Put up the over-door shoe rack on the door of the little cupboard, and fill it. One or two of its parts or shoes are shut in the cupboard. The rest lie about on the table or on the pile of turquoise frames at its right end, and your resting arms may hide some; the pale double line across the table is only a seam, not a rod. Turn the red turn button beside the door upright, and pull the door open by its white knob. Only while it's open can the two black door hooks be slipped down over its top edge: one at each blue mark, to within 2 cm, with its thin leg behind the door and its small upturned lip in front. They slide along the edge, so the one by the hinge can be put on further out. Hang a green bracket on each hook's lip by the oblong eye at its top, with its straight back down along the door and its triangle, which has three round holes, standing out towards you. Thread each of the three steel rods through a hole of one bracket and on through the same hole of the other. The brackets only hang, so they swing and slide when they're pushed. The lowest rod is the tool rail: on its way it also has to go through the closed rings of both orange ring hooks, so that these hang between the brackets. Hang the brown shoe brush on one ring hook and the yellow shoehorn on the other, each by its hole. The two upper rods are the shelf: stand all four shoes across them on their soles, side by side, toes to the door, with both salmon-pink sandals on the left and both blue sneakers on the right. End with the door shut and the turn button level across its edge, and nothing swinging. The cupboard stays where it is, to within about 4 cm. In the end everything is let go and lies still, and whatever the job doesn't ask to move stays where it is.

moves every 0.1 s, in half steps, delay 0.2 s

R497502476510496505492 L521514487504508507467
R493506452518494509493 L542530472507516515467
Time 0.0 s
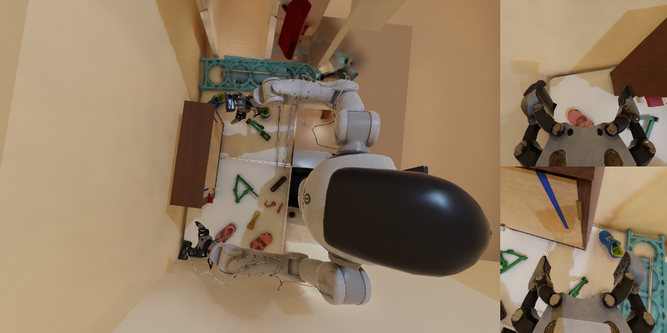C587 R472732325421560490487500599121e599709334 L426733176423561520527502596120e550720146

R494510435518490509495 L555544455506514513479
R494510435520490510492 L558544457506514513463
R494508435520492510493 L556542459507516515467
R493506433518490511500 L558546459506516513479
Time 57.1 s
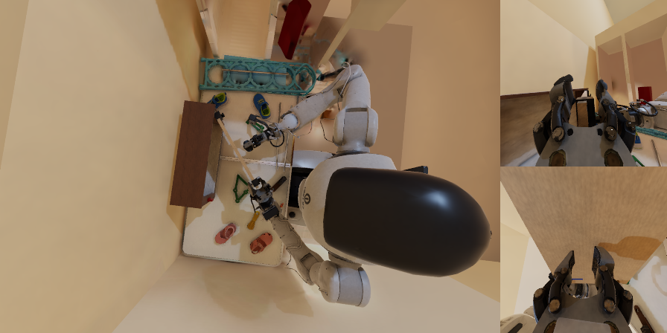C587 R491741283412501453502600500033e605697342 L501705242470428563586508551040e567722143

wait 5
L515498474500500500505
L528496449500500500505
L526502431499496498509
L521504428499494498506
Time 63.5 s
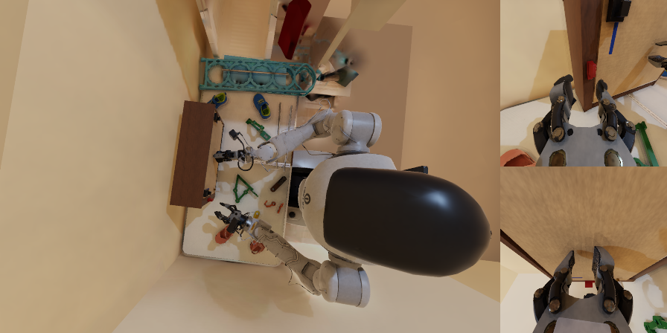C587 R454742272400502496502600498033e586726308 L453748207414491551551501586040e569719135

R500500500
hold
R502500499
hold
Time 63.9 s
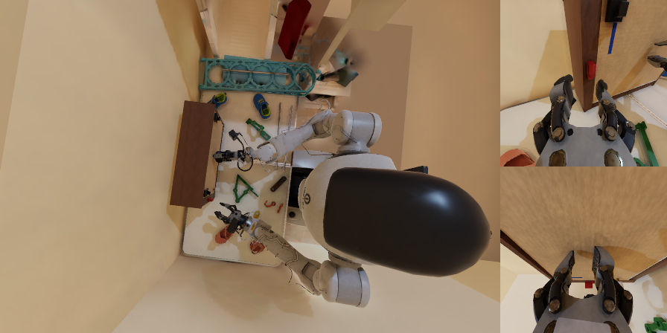C587 R454742272400502496502600498033e587726308 L453748207414491551551501586040e569719135

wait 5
R530502501501498496500 L490498522
R560506504503498489500 L480496544
R566508504503498489500 L481496552
R550512505506498479500 L473498540
R538520507511496467500 L463498530
R528512508510496465500 L474498517498500501475
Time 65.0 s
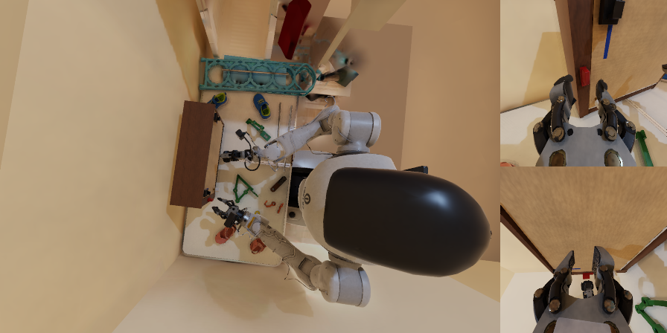C587 R464744272401510495510599501033e594724312 L449747214414491551551501586040e565721140

R524512509511496467500 L492500509498500501475
R521510508511496467500 L501504504499500498485
R521512508512496465500 L503504501
R519508509511496467500 L503502501525504486500
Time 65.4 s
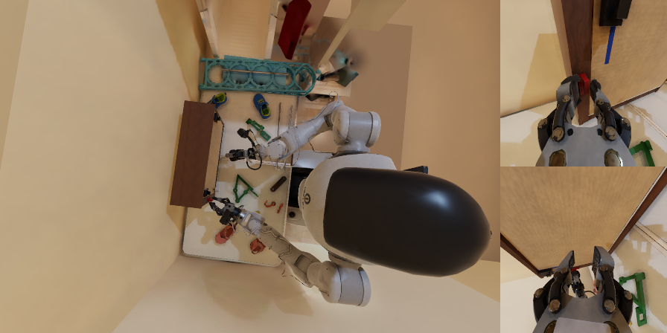C587 R471748274407537494536593510033e596722316 L445746217414491551551501586017e562722143

R518506509511496469500e485506492 L503502501550506472500
R519508507511496467500 L502504499557506467500
R518506505509496468500 L502504499557506467500
R518506505511496469500 L502506499557506467500
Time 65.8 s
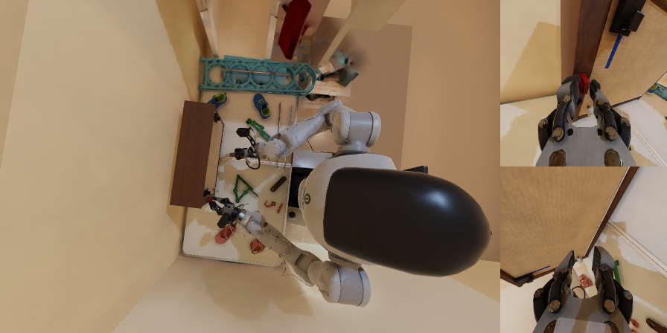C587 R477752275421561496559578520033e593722317 L445746217415491551552474581016e563722144

R520506504511496469500 L502506499559506467500
R527508506518494465500e384434598 L502506499558506465500
R530508507520494464500e386434572 L502506499556506465500
R534510508521494462500e397444545 L502504499557506467500e520506529
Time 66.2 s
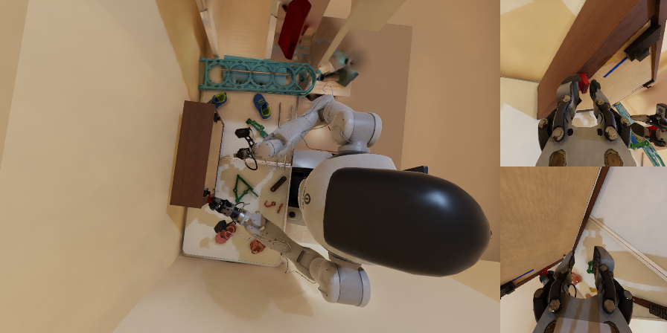C587 R482755275438578498575561525033e582719323 L446747218415489552544431557017e566723148

R536508508522494464500e412458520 L501504497557506467500e520506531
R537502499519496469500 L501504497557506467500
R543502491519498469500 L502504499557506467500
R547496502527496473500e343334514 L502506499553506469500
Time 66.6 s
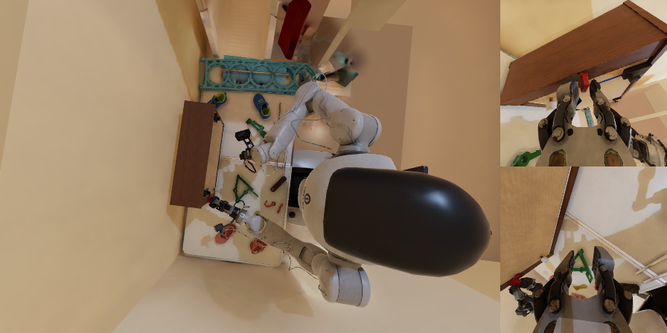C587 R491758274462592507588534534033e562707331 L446747220415488552525405519017e569724153

R553492502528498476500e359344478 L502506499549506470500
R539490502522498485500e401390466 L502504499535504478500
R534494508518500492500 L502504499514500491517
R554504506515508489500 L503504501501498497517
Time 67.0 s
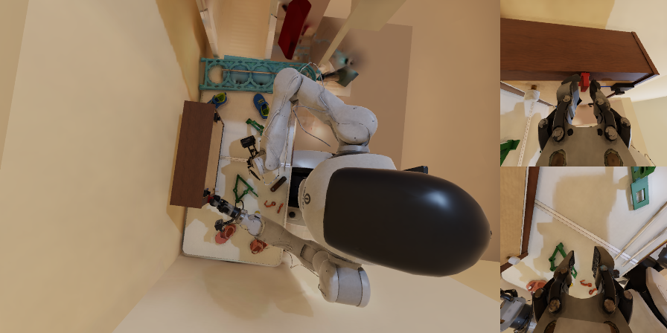C587 R504759271482597519592510537033e536682332 L447746220415487551504402481016e570725156

R571508505516508484500e453448456 L503504501499500498511
R537502505510504493500e464454467 L503504501
R530508516506508500500 L503504501
R546516527504516501500 L502504499
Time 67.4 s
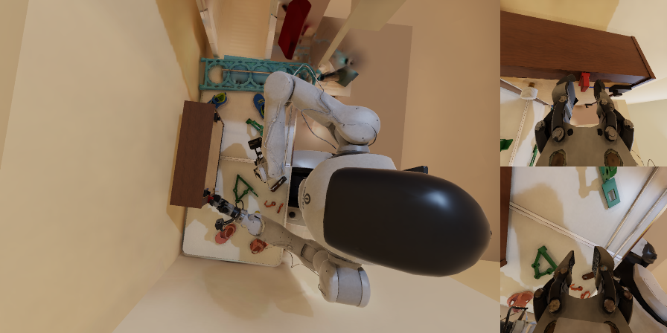C587 R515760272492595530594498533033e527672326 L447746220415487550502402478032e571725156

R563522535505518496500e502494506 L502504499
R543516524503514497500e492478496 L502504499
R537514524503512501500 L503504501
R545520530503518503500
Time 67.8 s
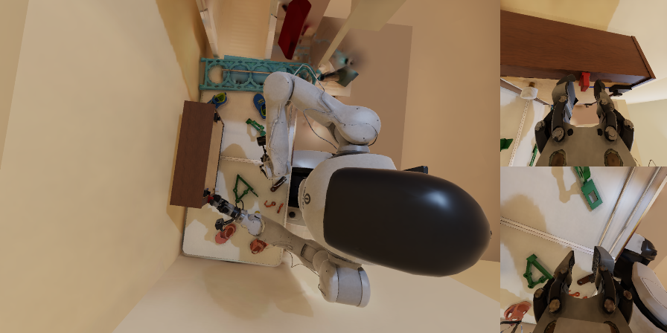C587 R525763277496594534597496522033e526670326 L447746220415487550501402478032e571725156

R561528535504520501500e504500505
R543520524502514499500e491486492
R539518523502512499500
R544524528503516503500
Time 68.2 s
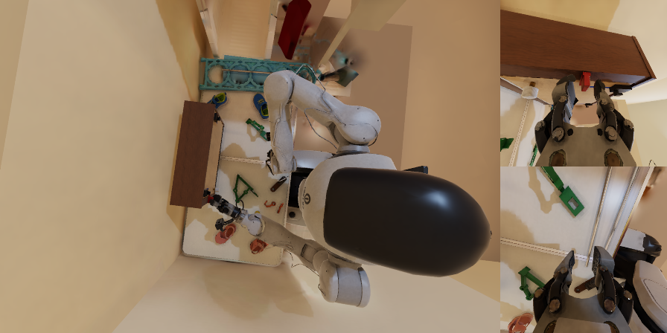C587 R534767283499593536599497510033e527670327 L447747220415488550501402478032e571725156

R558530530503518501500
R544522520501514497500e489494487
R536518516501512497500e480486477
R522514518503508503500
